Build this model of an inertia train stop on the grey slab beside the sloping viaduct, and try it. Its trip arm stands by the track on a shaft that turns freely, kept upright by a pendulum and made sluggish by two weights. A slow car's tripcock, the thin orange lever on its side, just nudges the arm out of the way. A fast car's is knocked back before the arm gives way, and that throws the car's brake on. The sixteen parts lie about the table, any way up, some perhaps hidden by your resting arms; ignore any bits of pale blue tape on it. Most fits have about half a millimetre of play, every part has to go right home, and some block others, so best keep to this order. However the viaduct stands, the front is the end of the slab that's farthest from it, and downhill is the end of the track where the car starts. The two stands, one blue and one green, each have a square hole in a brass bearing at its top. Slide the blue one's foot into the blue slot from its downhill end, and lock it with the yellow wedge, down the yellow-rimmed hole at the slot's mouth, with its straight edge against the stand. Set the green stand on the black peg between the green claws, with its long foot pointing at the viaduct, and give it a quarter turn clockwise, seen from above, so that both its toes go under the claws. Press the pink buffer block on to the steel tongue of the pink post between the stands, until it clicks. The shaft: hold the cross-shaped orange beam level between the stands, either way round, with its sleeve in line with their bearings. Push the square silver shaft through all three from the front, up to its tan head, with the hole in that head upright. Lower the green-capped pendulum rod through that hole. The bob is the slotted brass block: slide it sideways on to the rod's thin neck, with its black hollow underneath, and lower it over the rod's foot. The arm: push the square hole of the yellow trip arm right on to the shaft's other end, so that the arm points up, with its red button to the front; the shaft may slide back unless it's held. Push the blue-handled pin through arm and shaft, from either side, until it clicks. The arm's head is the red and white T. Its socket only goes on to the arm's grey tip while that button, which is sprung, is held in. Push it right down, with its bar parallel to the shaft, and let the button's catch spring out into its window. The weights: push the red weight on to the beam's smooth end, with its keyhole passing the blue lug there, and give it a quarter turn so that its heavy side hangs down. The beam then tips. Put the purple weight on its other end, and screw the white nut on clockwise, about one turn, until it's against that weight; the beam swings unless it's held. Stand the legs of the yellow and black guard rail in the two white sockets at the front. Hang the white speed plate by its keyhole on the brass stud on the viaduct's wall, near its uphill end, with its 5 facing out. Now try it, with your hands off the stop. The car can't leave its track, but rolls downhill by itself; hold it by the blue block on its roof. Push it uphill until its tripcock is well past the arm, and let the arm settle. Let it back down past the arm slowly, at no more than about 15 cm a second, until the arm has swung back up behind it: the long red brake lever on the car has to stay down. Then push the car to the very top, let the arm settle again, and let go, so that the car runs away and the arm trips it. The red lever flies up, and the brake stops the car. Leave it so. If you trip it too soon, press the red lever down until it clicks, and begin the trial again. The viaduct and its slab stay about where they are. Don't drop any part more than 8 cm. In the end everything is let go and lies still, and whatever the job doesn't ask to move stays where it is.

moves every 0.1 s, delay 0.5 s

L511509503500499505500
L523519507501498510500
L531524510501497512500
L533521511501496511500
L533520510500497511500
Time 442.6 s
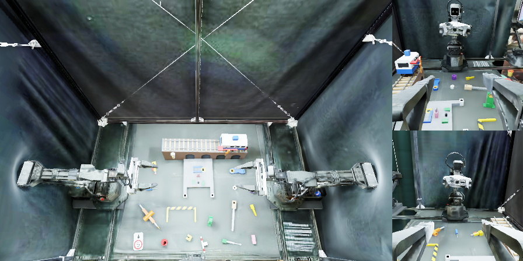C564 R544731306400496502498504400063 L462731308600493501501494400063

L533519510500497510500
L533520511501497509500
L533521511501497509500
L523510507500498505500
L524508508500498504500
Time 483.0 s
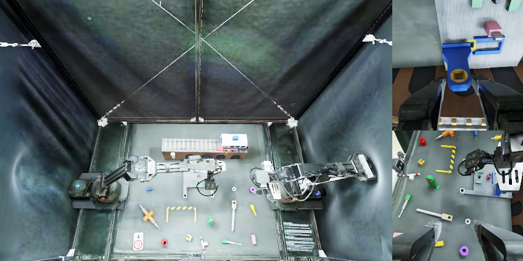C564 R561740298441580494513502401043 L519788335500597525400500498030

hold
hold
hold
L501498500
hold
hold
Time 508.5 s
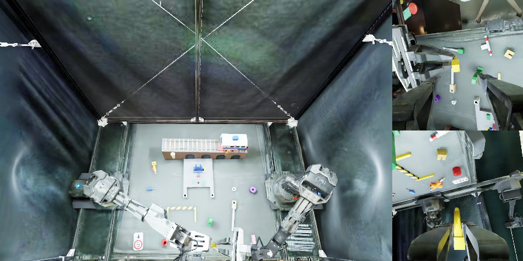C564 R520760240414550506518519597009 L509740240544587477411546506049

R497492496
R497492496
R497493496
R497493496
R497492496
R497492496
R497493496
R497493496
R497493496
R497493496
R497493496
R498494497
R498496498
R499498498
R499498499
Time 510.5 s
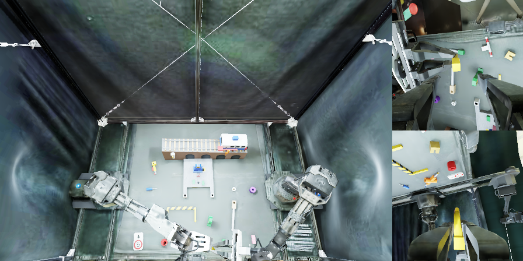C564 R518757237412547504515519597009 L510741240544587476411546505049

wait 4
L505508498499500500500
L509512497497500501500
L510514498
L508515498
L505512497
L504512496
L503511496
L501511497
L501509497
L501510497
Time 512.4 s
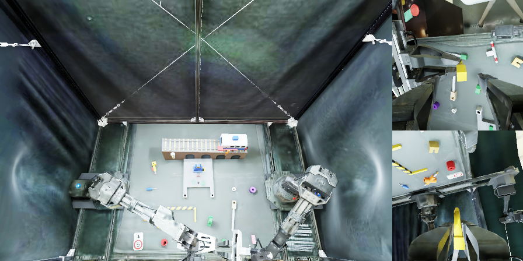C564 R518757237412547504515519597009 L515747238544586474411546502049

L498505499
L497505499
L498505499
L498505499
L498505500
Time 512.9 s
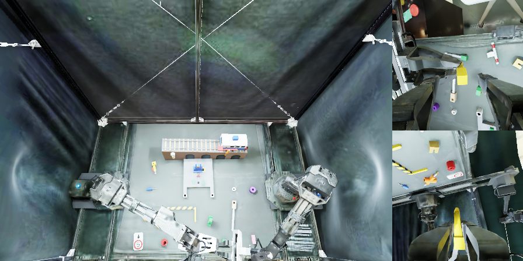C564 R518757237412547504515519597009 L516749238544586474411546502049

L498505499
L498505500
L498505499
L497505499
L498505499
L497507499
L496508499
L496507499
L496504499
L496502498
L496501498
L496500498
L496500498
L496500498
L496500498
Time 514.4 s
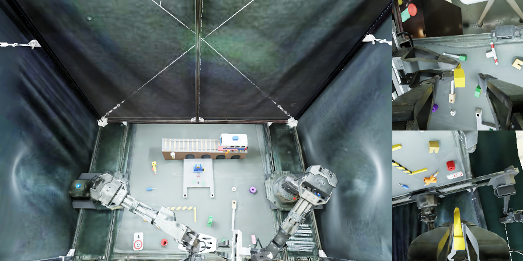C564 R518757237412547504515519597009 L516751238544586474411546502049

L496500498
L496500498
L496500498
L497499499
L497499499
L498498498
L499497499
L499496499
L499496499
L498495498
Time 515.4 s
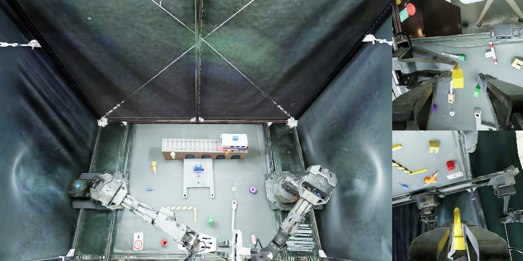C564 R518757237412547504515519597009 L516752238543587474411545503049

L498494498
L498494498
L498495498
L499494498
L499495497
L499495497
L499495497
L499495497
L499495497
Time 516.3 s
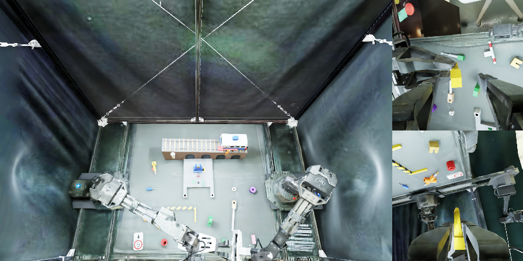C564 R518757237412547504515519597009 L515752238542587475411545503049

L500495498
L500496499
L500497500
L501497501
L500499501
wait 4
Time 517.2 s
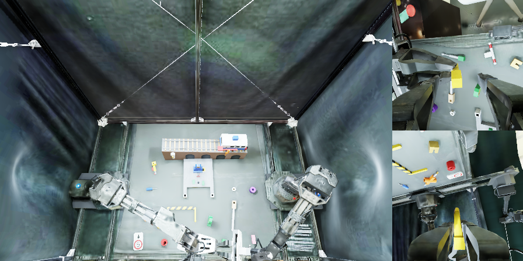C564 R518757237412547504515519597009 L515751238543587474411545503049

L501501501500500500460
L500501500500500500460
L500501500500500500470
L500501500500500501490
L499502500500500501493
L499502500500500501493
L499502499500500501493
L499502500
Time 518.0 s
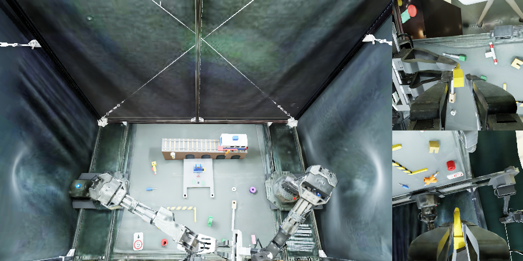C564 R518757237412547504515519597009 L515750238544586474411546503014

L499502500
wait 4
L499502499
L500502499
L500502499
L500503499
L500503499
L500503499
L500503499
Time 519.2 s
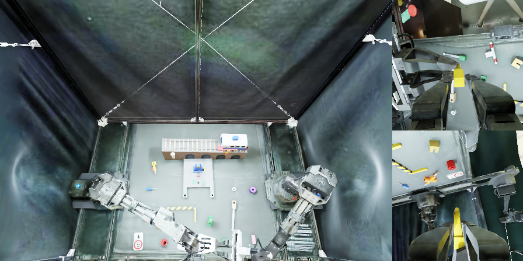C564 R518756237411546504515519597009 L515750238544586474411546503013

R500501500500500500515 L500503499
R500501500500500500515 L500503499
R500501500500500500511 L501503499
L501503500
L501502500
R498500502 L502502500
R498500502 L501503500
R506497501 L501503500
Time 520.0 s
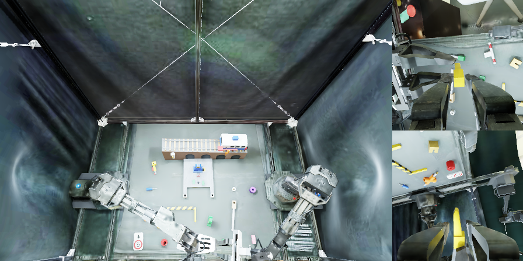C564 R518756237412546504515519597022 L514750238543587474411545503013

R512493500 L502502500
R514492501 L501503500
R513491502 L501503500
R510491503 L502502500
R509493503 L501502500
R508493503 L501502500
R508494503 L501503500
R508494503 L501503500
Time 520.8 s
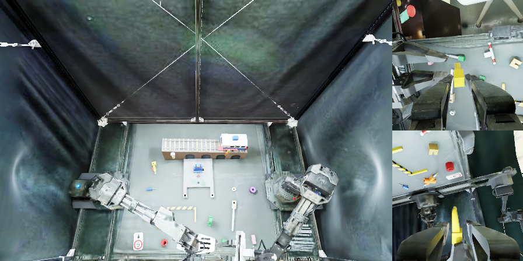C564 R522755236412547504514520597023 L514750238543587474411545503013

R506495503 L502502500
R504496503 L502502500
R502497504 L501503500
R501498503 L501502500
R500498504 L502502500
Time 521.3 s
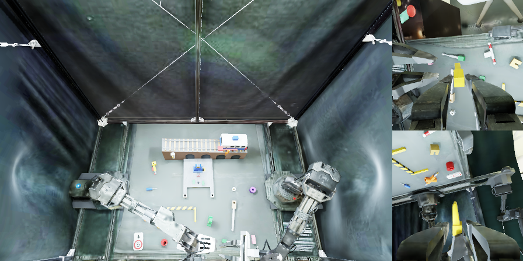C564 R526753236412547504515520597023 L514750238543587474411545503013

R500498504 L501503500
R500498503 L501503500
R500498504 L501503500
R500498503 L502502500
R500498504 L502502500
R500498503 L501503500
R500498504 L501503500
R500498503 L502502500
R500498503 L502502500
R500498503 L504508513500494503490
R500498503 L507513527500488506490
R500498503 L510518539500483508490
R500498503 L511522547500481509490
R500498503 L508520537501486507490
R500498503 L507519536500486508490
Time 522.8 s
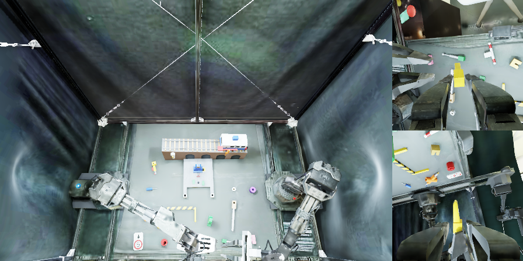C564 R527752236412547504515520597023 L514750238543587474411545503013

R499499502 L506521538500484509490
R499499502 L505519534500486507490
L506518537500485507490
L505520539500484508490
L504517533501487507490
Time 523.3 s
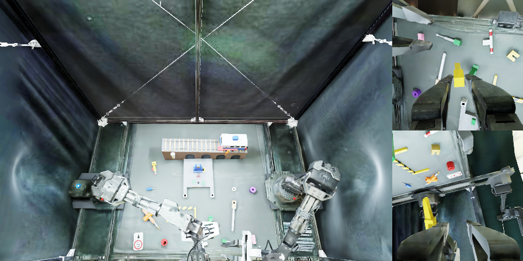C564 R527752236412547504515520597023 L517754250540590481409537483013

L504517537501485507490
L503518540500483508490
L503514533500487506490
L504514536500485506490
L503516539500483507490
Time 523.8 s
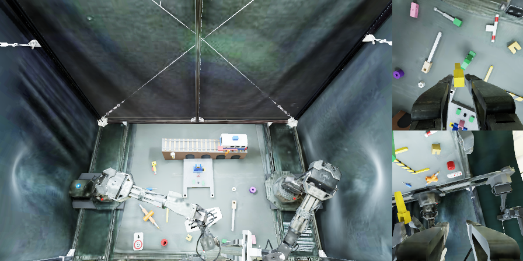C564 R527752236412547504515520597023 L519759263534593487411527462013

L503512532500487505490
L503511536500485505490
L503513539499483506490
L503510533500487505490
L503510537500485505490
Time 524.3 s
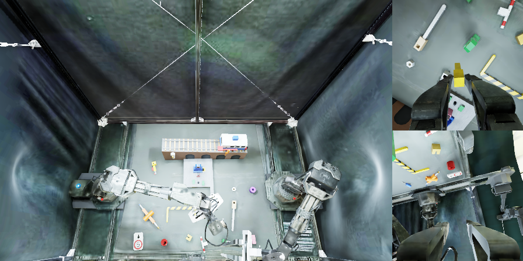C564 R527752236412546504514520597023 L519764276528596492419519444013

L502512539500483505490
L501511531500486504490
L501512536500485504490
L500513539500483505490
L500510533500487504490
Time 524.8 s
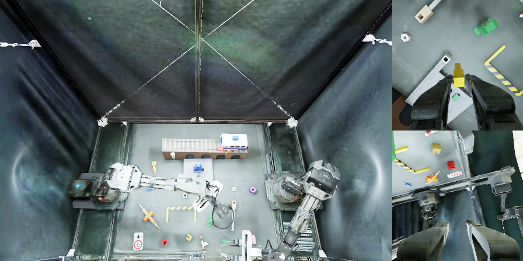C564 R527752236412546504515519597023 L519769289521598496432512428013

L499510537500485505490
L498512539500483505490
L498511532500486504490
L498512535500485504490
L498514537500483505490
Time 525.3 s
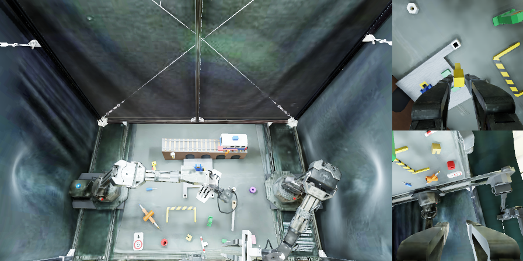C564 R527752236412546504515519597023 L519773302515599498449506414013

L497512531500487504490
L496512535500486504490
L496513534500485504490
L496513532500486504490
L496513528501488503490
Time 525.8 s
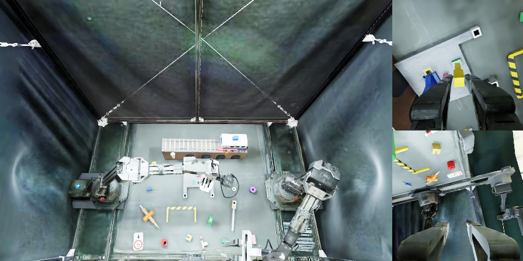C564 R527752236412546504515519597023 L517778314509600500469502405013

L497513523501491502490
L497513519501493502490
L497512517501494502490
L497511516501494502490
L497510515500495501490
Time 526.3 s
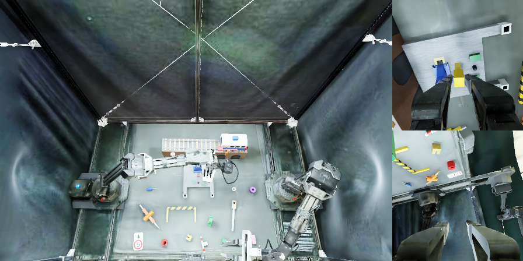C564 R527752236412546504515519597023 L516783326503600500489500401013

L497509514500496501490
L496510514500495502490
L495511513501495502490
L496509511501496502490
L496507509
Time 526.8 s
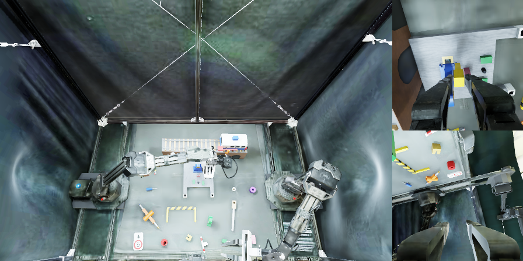C564 R527752236412546504515519597023 L515787331501600500498500400013

L496505508
L496504508
L496504508
L496504508
L496503508
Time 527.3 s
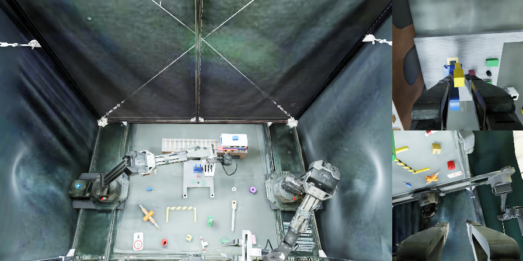C564 R527752236412546504515519597023 L515788333502600500502500400013

L496504508
L496504508
L496504507
L498503504
L499502501
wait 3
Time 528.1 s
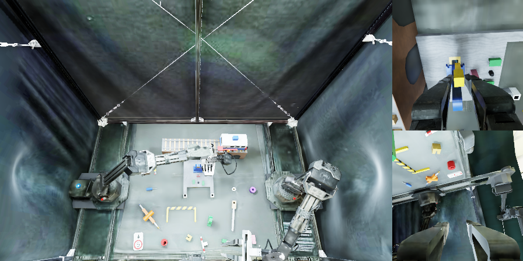C564 R527752236412546504515519597023 L514789335500600501503501400013

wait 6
L500503500
L501506499
L500506500
L500503500
hold
hold
hold
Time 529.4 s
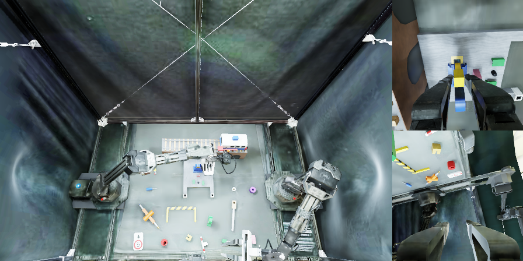C564 R527752236412546504515519597023 L514790335500600501504501400013

L500502500
L500503500
L500504500
L499504500
L499503500
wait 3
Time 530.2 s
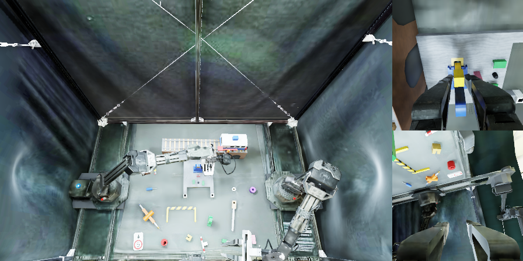C564 R527752237412546504515519597023 L514792335500600501504501400013

hold
L500501500500500498490
L499503500500500496490
L499503500500500496490
L498500500500500497490
L498498500
L498500500
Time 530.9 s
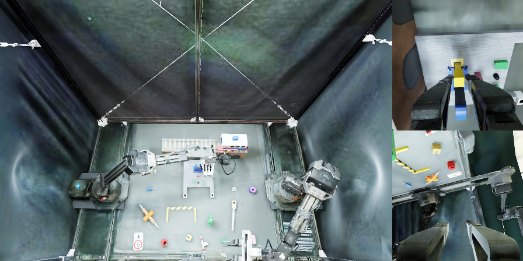C564 R527752237412546504515519597023 L514794335500600501504501400013

L497503500500500498490
L497504500
L497504499
L497504499
L497504500
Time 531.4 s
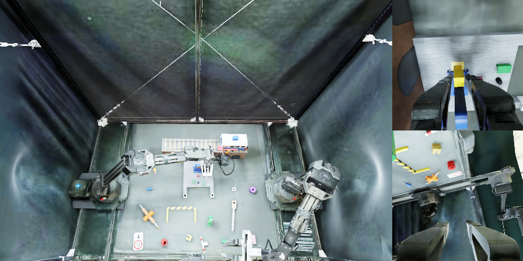C564 R527752236412546504515519597023 L513796335503600501504501400013

L497504499
L496504499
L497503500
L497504499
L497504500
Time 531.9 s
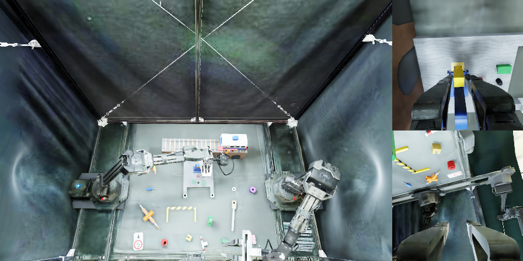C564 R527752237412546504515519597023 L513796335506600502504502400013

L497504499
L497504500
L497504500
L497504500
L497504500
L497504500
L499501500499500502514
L501498500
L502498501500500501513
L506493501
L506493502
L506494501
L506493502
L506493502
L506493502
L506494502
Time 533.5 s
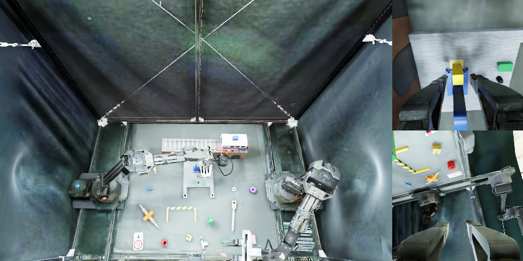C564 R527752237412546504515519597023 L512798335502600501504501400028

L505494502
L504495501
L504496501
L504495501
L504495501
L504495501
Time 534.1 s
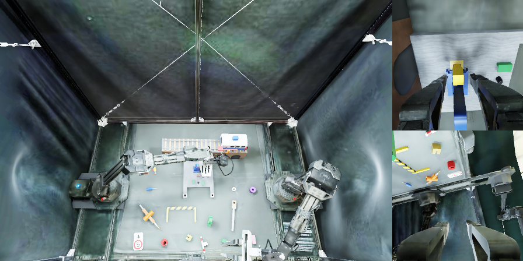C564 R527752237412546504515519597023 L512797335503600501504501400028

L504495501
L504496501
L503497501
L502498501
L501498501
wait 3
L500492500
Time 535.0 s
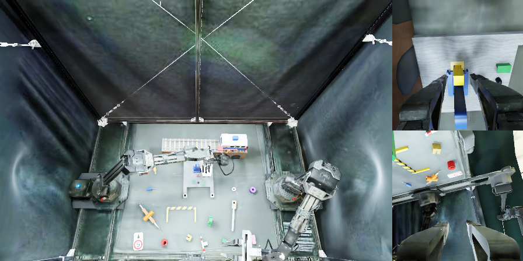C564 R527752237412546504515519597023 L513796335504600501504501400028

L500483501
L499476500
L500470500
L500476500
L501483500
L501490500
L501491500
L501491501
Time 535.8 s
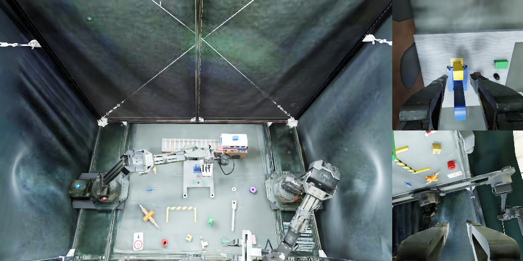C564 R527752237412546504515519597023 L513793335502600501504501400028

L501491500
L501491500
L502491501
L501491500
L501492499
L501492501
L501492500
L501492499
L501492500
L498484490500501497500
L495476480500502497500
L495477466501503496507
L495483455500504496507
L496489453500505496500
L496492454500505496505
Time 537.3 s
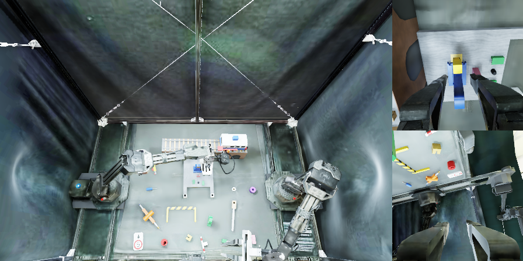C564 R527752237412546504515519597023 L513789335503600501504501400028

L496494455500504496505
L497495456500504496500
L497497454500505496505
L498498454500505496505
L498499454500505496500
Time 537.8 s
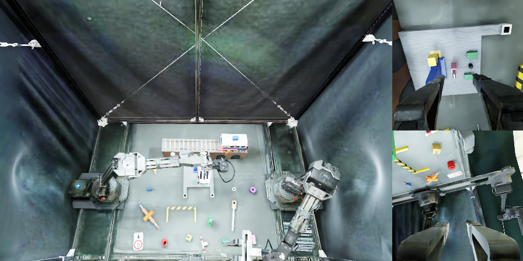C564 R527752237412546504515519597023 L512782322509600502500502400036

L498500454499505496505
L498500454499505496505
L498501456499504496500
L499503456499504496500
L501504456499505497500
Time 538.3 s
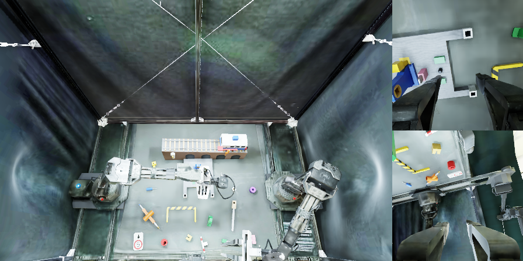C564 R527752237412546504515519597023 L512782304515599501494502400044

L501504459499504497500
L501505470499503498500
L503508476499503498500
L505510479
L505510480
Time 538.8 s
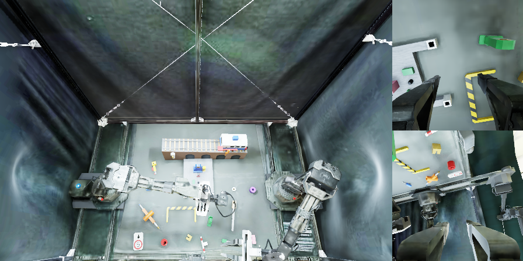C564 R527752237412546504515519597023 L513782287521598499488501401048

L504509481
L503507482499502499500
L503506485
L503506487
L503506486
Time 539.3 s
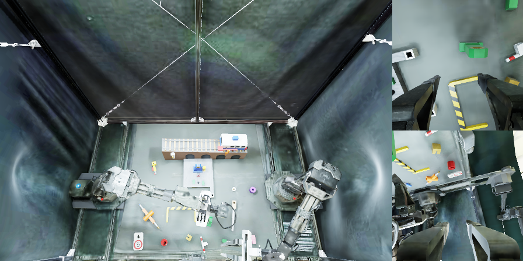C564 R527752237412546504515519597023 L515785277523597497484500401048

L502506486
L501505487500502499500
L500503490
L500502492
L499503493
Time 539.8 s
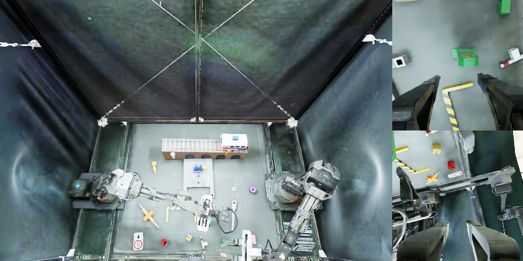C564 R527752237412546504515519597023 L517787272524597496483500401048

L499503494
L499502494
L499502494
L499502494
L500501495
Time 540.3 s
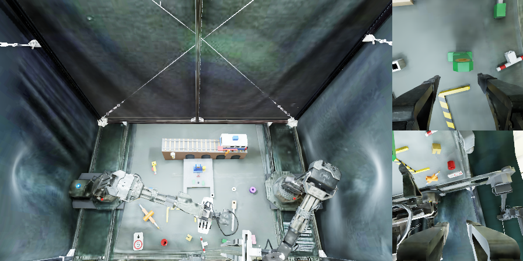C564 R527752237412546504515519597023 L518788270525597496482500402048

L499502496
L499501497
L499501498
L499501498
L500501498
L499501498
L499501498
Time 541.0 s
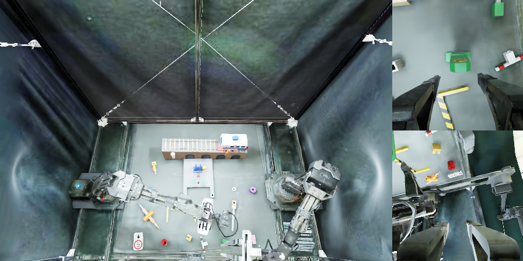C564 R527752237412546504515519597023 L517788269525597496482500402048

L500501498
L500501498
L499501498
L499501498
L500511497
L502521497
L501528497
L499529498
L498525498
L498521498
L498518499
L498516499
L497514499
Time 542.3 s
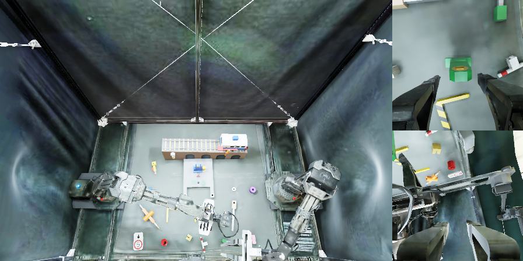C564 R527752237412546504515519597023 L519793269526596495482500402048

L497511499
L497511499
L497512499
L497512499
L496509499
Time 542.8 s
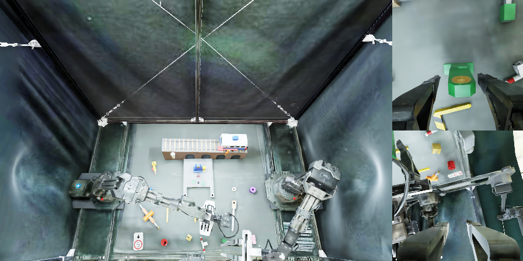C564 R527752237412546504515519597023 L520799268526596495482500402048

L496507499
L496505499
L496505499
L496504499
L496504499
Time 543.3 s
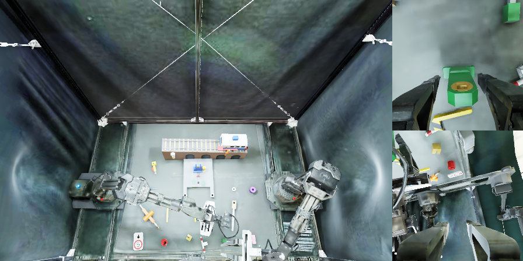C564 R527752237412546504515519597023 L521802268526596495481500402048

L496504499
L496504499
L498503500
L499502500
L499502500
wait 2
L499501500499500500468
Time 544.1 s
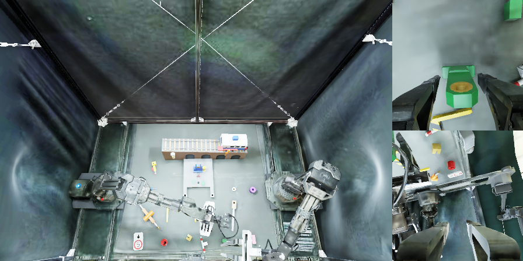C564 R527752237412546504515519597023 L520803268525597495482500402048

L499501500499500500468
L499500501500500500481
L500499501500500500488
L500499501500500500488
L500499501500500500488
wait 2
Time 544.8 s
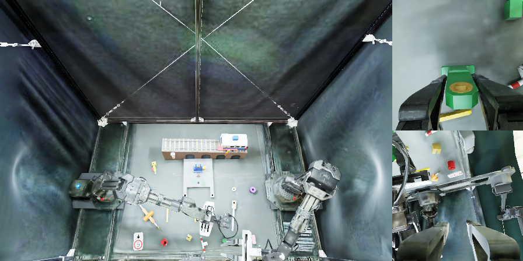C564 R527752237412546504515519597023 L520804268525597495482500402030

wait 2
L498487503
L496475506
L492469517500498500490
L490466527499497498490
L490470533499496498490
L490475539499495498490
L489479540500495498490
L489482539500496498490
L489485541500495498490
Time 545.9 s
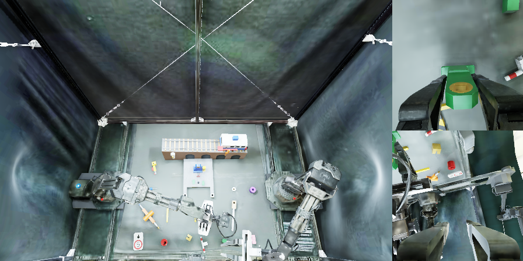C564 R527752237412546504515519597023 L517799270523597496482500402030

L489486542500495499490
L489488541499495499490
L490490542499494499490
L491493542500494499490
L493494539500494498490
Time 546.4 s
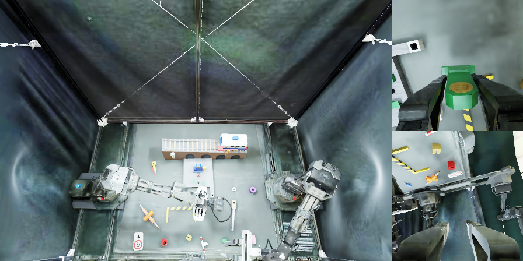C564 R527752237412546504515519597023 L511792283524597497487500401030

L496494528500496498490
L500498523500497498490
L501502519500497499490
L502503518500497499490
L503504517
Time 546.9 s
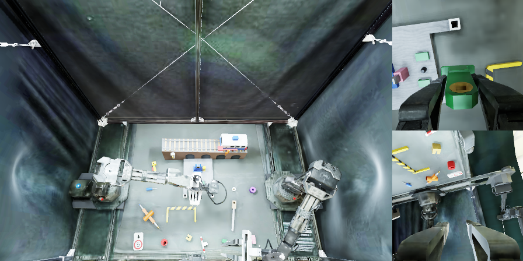C564 R527752237412546504515519597023 L505790302523597499496500400030

L502505514
L501507512500498500490
L501507511
L501508511
L501508513500498500490
